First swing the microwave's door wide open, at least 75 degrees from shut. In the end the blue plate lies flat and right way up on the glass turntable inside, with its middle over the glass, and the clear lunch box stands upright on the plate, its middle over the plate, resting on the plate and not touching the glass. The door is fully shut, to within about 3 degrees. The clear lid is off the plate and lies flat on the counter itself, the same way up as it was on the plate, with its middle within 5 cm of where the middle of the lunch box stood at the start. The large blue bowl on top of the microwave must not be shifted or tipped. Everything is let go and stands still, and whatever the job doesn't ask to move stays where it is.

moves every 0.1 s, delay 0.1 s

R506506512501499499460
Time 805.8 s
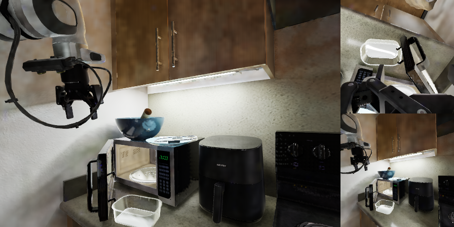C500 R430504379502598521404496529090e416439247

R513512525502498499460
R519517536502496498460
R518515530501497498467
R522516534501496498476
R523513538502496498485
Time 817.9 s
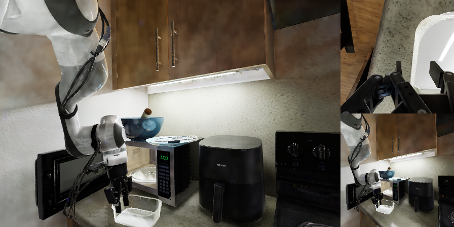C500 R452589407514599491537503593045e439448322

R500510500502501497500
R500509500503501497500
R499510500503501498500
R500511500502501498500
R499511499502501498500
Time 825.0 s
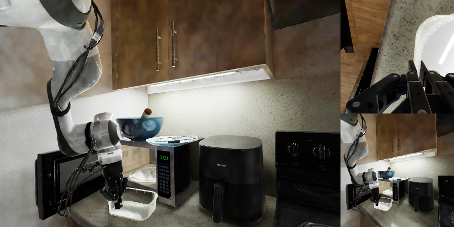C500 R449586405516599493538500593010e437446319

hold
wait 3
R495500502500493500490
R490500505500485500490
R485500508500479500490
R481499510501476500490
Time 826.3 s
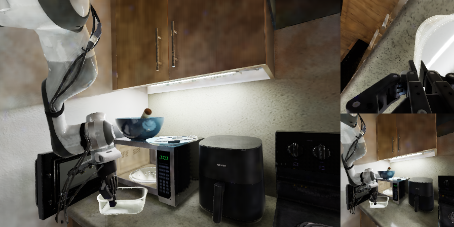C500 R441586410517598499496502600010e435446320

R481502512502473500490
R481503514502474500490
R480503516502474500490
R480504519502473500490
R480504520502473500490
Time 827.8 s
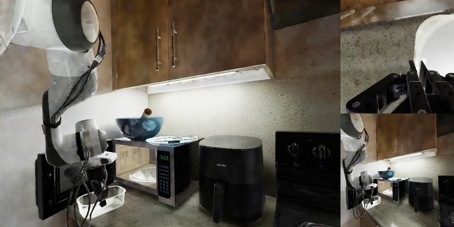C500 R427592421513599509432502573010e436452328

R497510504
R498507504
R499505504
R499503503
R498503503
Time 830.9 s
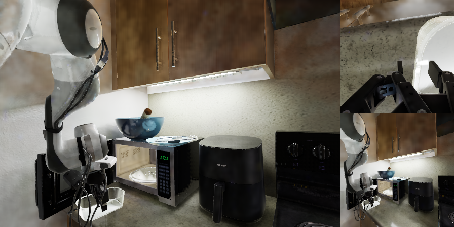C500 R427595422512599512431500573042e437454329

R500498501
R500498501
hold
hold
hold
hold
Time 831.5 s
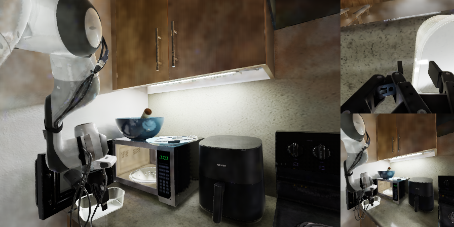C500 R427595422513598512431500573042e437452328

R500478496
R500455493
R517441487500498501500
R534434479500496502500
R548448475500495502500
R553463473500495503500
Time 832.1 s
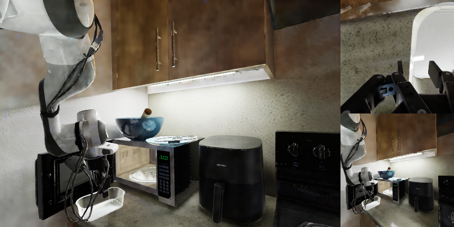C500 R432577421510599513431497572042e437446319

R551477475500495503500
R535488480499496503500
R532489484500496503500
R532488486501496503500
R538485486501495503500
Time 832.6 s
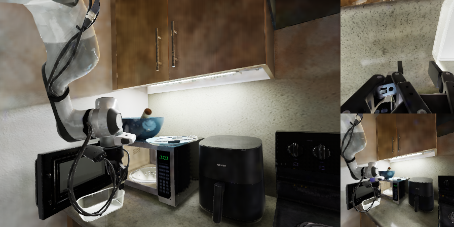C500 R447571415506599513429495570042e438441309

R532487489501496502500
R534486488501496502500
R535486487501496503500
R539484486501495504500
R533486488500496503500
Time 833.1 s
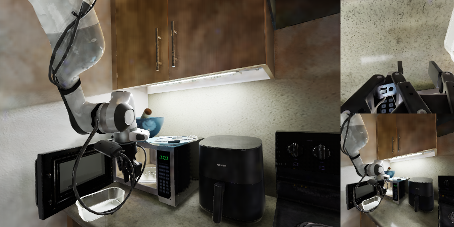C500 R461566411502599515426491567042e439439304

R535486487500496502500
R537485488500496503500
R542483488501496503500
R536485491501497503500
R537482493503498503500
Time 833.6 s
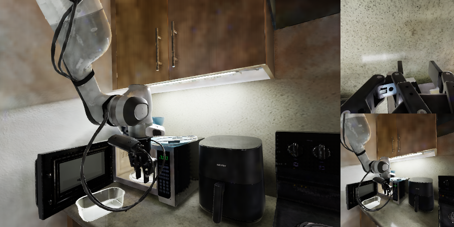C500 R473561406498599516425488565042e439437300

R537480495504499504500
R542477495505500505500
R535481496504500504500
R541474499508504505500
R545467502513508506500
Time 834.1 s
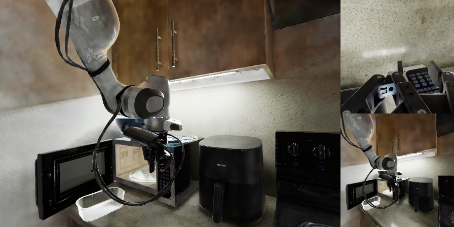C500 R487554404494597522427481565042e440436297

R549459504517512508500
R553455503519514508500
R552454504520514508500
R550455504520515508500
R549456505520515508500
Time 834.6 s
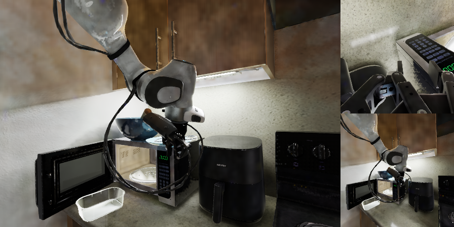C500 R504539405490588546443457570042e440435293

R549457505519515508500
R549457505519515508500
R549457505520515508500
R545460507520515509500
R542464509519515510500
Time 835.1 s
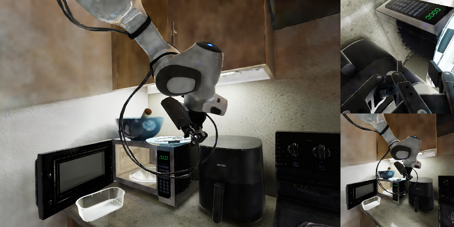C500 R518524406493575566462437567042e440435290

R532471513518514513500
R524478517517513515500
R517487516513510513500
R514495515510507511500
R512499513507506509500
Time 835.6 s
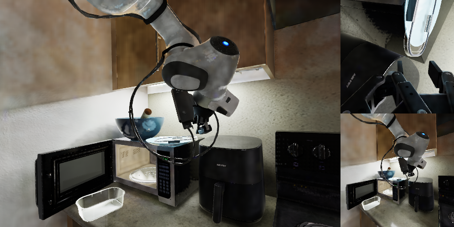C500 R525513411495557582486418556042e441435290

R511500512506505508500
R511501512506505508500
R510502510504504506500
R510503508503503504500
R510504506
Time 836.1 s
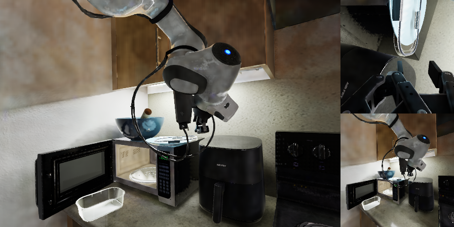C500 R525512413495551586496414551042e442435291

R510503505
R510504505
R510504505
R509504504
R507503502
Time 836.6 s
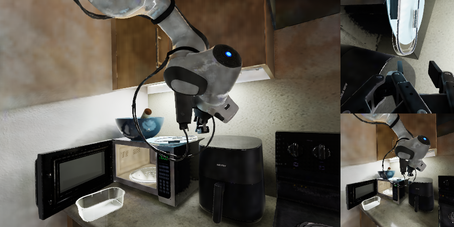C500 R526512414495550586497413550042e443436291

R506502500
R504500499
R502499498
R500499498
R499499498
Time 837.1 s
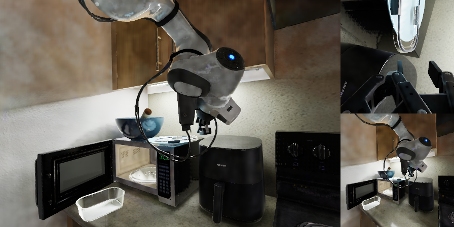C500 R528513415495550587498413550042e445436293

R498499498
R498499498
R497508502507499500500
R496516506514498501500
R494527509519497501500
R496536509521497502500
R497538512521497502500
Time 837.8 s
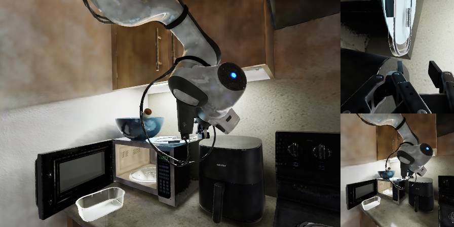C500 R526515418494537593498407536042e448437294

R497537515521497502500
R497527512515498501500
R497519516509499500500
R496510519504499500500
R496503522
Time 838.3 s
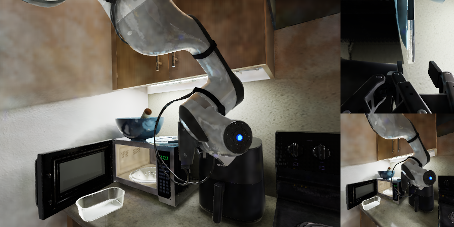C500 R526527422492515598499401515042e458442300

R494501523
R494503520
R496506517
R497509515
R498509515
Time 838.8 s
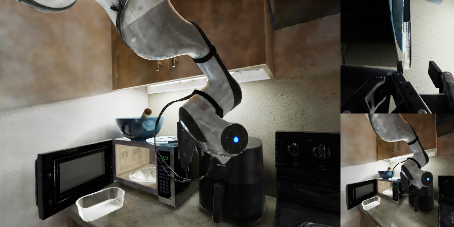C500 R525525427490513599499401513042e460444302

R497510516
R497510516
R497509514
R498508511
R498508508
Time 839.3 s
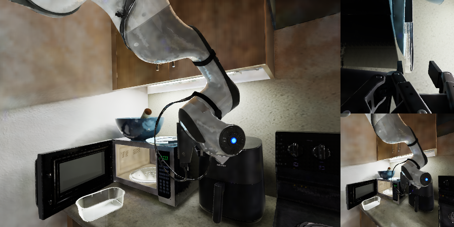C500 R525526430490513599499401513042e461445304

R498508506
R498508506
R497508506
R497506505
R498504504
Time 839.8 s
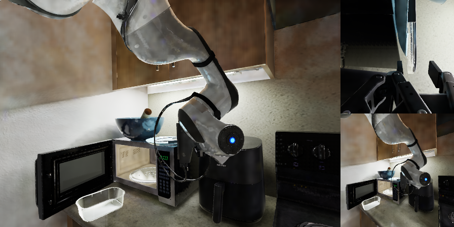C500 R525527431490514599499401514042e461445304

R500502502
hold
hold
hold
hold
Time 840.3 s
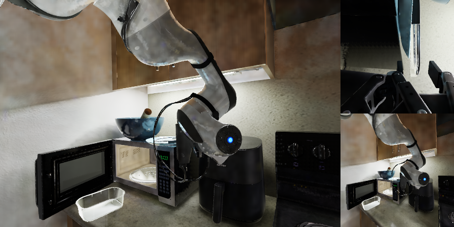C500 R525528432491515598498401515042e461446305

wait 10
R499499499501500500460
R499499499501500500460
R499499499501500500460
R498499499501499500470
R498500499501499500479
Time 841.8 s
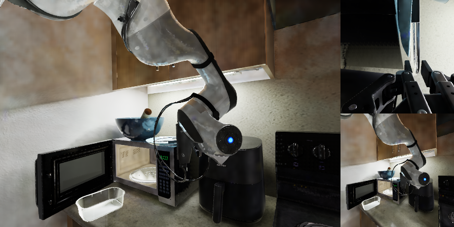C500 R525528432491515598499401515012e462446305

R498500499501499500488
R499501499500500500489
R499501499500500500489
R499502499500500500489
R499502499
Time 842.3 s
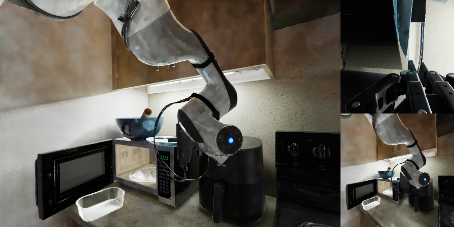C500 R525527432491514599499401514011e462446305

R499502499
R499502499
R499502499
R499501499
hold
R499489500502500500490
R499477500504500500490
R500466500506500500490
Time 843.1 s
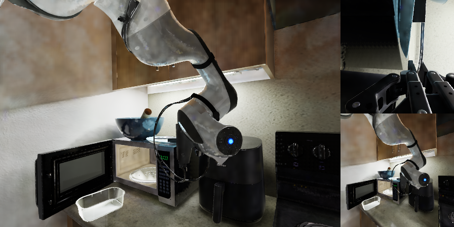C500 R524527432490513599500401513011e461445304

R500457499507500500490
R500462499505500500490
R500471498503500500490
R499480498
R498486498
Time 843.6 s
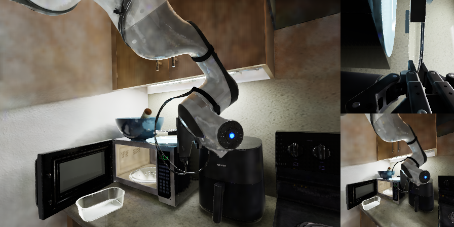C500 R525519432490508599498400508011e460444303

R498489499
R498489499
R499490499
R499492499
R499495499
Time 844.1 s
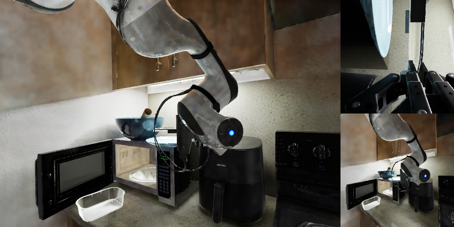C500 R525517432490508599499400508011e459444302

hold
hold
R500502500
R500502500
hold
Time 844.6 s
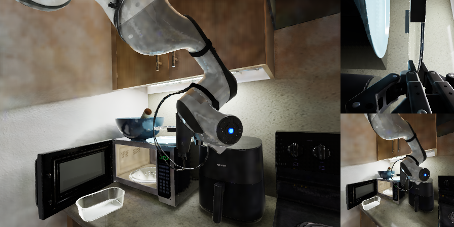C500 R524516432490508599499400508011e458443302

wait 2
R489501491500499500490
R478501481500498500490
R467501472499497500490
R471499474499497499490
R468497471499497498490
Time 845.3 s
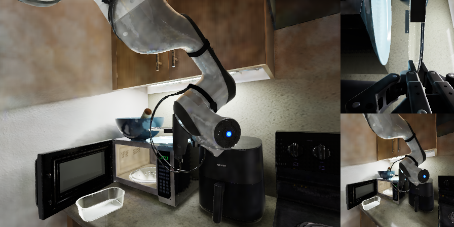C500 R518517427488507599502400508011e455441299

R466496469499496497490
R461498465499496497490
R469498471499497497490
R468498469499497497490
R466498468499496496490
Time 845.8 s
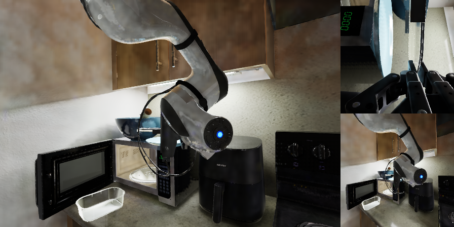C500 R507517418484508598502400509011e447437293

R462498465499495496490
R470498472499496497490
R469498471500497497490
R467497469500497497490
R463498466499496497490
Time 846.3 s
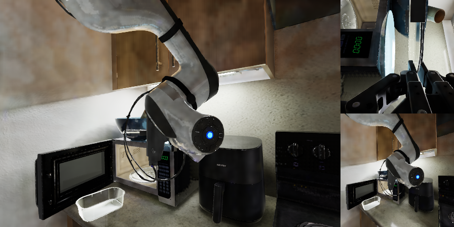C500 R495517409479509597501400509011e438434286

R471497471499497497490
R470496470499497496490
R468495469500496497490
R464496466500496497490
R472496473500497498490
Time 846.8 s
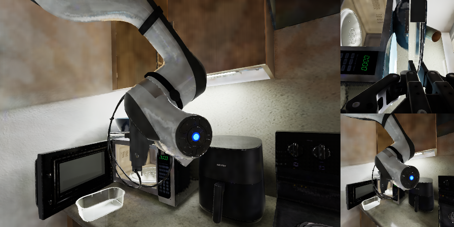C500 R485517400475510596499401510010e429433280

R471497472499497498490
R468497471499496498490
R464497467499496498490
R472496473499497498490
R479509483497495498490
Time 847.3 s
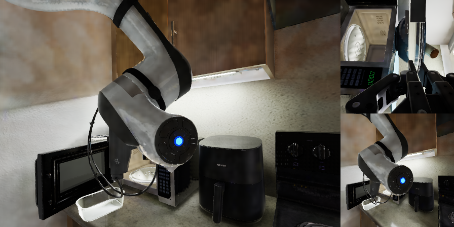C500 R473518390471511595497401511010e420433273

R485523493496493497490
R490529500495492497490
R501535511496493497490
R511539520496493497490
R518542529496493496490
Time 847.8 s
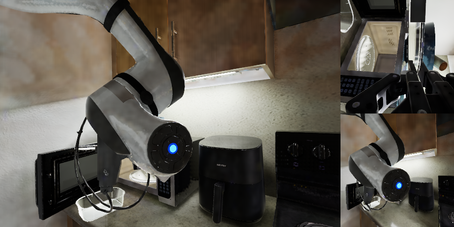C500 R467525386465517592495401516010e420433273

R518534528497494497490
R520537532496493496490
R521540533495493496490
R522543536495493495490
R519537531496494495490
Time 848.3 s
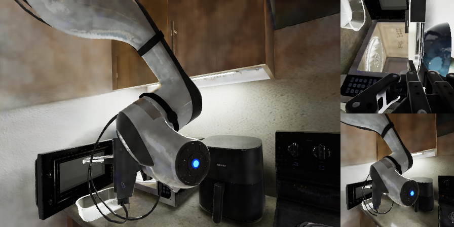C500 R472536392460520589493402519010e435434284

R519540532496494495490
R520543532495493494490
R522546535494493494490
R518538531495494494490
R518541531496494495490
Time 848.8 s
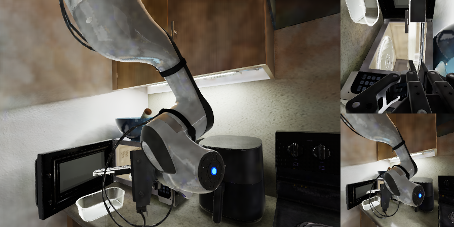C500 R478549401455526585490403524010e450439296

R518544531496494495490
R520549532496494494490
R517541528496495494490
R514545525497495495490
R512549522497496495490
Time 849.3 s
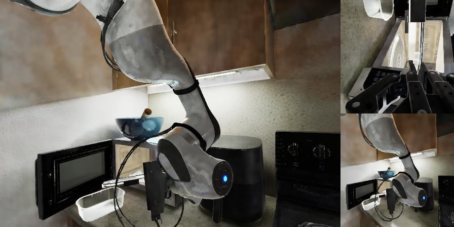C500 R483561408451530582487405527010e461446305

R512554521497496495490
R511546518498496495490
R509545515499497496490
R507543513499498496490
R506541511499498496490
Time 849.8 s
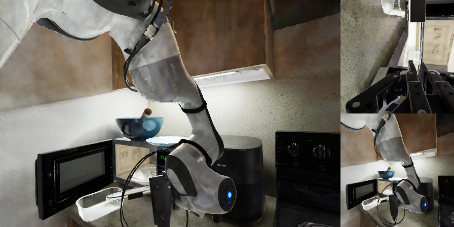C500 R484574411449532580486405529010e469454311

R506538510499498496490
R506531510500499496490
R505528509500499496490
R505524509500499495490
R505522509500499496490
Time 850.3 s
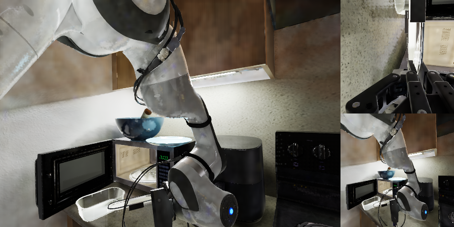C500 R484582411449532579485405529010e474459315

R505520508500500496490
R505520508500500496490
R505520508500500496490
R505519508500500496490
R506516508499500496490
